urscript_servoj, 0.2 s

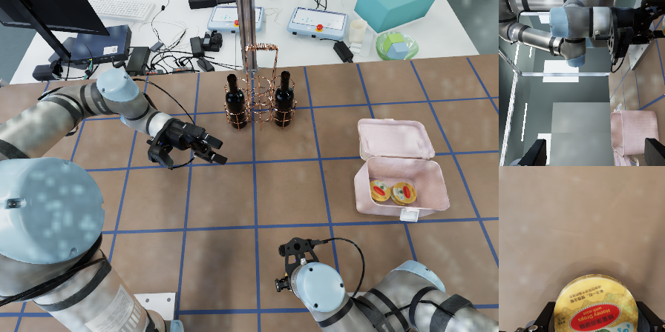R joints 122 -98 153 -147 -91 22, 155 -116 22, 0 0 -100, 17 -98 0, 72. L joints -84 -122 -86 -150 35 -92, 460 74 255, -47 -89 0, 0 0 -100, 88. Camera 183 -16 789, 41 4 -91, -2 -100 -5
servoj([2.1243, -1.7046, 2.6772, -2.5593, -1.5843, 0.3878]) # right
rq_move(46) # right
servoj([-1.4623, -2.1373, -1.5040, -2.6202, 0.6174, -1.6131]) # left
rq_move(0) # left

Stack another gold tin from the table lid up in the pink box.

servoj([2.1285, -1.7952, 2.6442, -2.4376, -1.5844, 0.3917]) # right
rq_move(163) # right
